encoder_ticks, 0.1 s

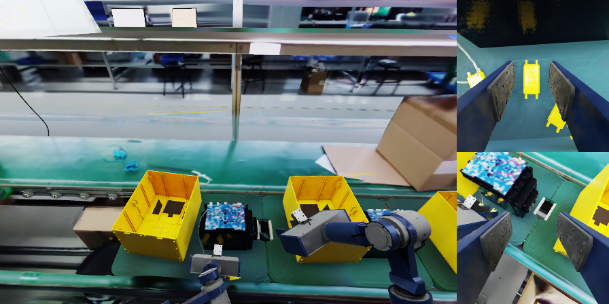R joints -91 87 82 -134 14 98 -13, 458 -177 254, 51 29 -81, 49 -87 0, 49. L joints -87 -113 144 -60 43 62 -63, 470 34 17, 50 -4 -87, -9 -100 0, 37. Torso joints 646. Base. Camera 115 0 854, 76 0 -65, 0 -100 0
1008,3038,2977,524,2213,3160,1896,49,1056,759,3683,1362,2541,2759,1331,37,646,0,0,2048

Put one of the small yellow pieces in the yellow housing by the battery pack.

1008,3038,2977,524,2213,3160,1896,48,1056,759,3683,1362,2541,2757,1331,31,646,0,0,2048
